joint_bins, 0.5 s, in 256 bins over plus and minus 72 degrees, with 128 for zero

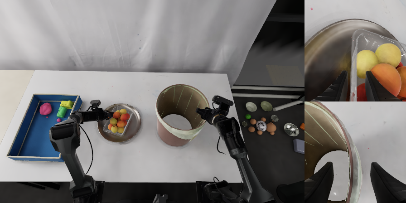R joints 15 67 -65 -13 56 40, 305 -264 293, 65 -3 -76, -31 -93 -22, 45. L joints 16 121 -60 -77 47 82, 423 244 41, 43 -61 -67, -26 -79 56, 22. Camera -102 20 1051, 52 -2 -85, 1 -100 3

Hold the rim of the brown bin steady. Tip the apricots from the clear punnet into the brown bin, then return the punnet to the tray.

127 130 130 128 124 128 111 127 130 129 124 127 133 54
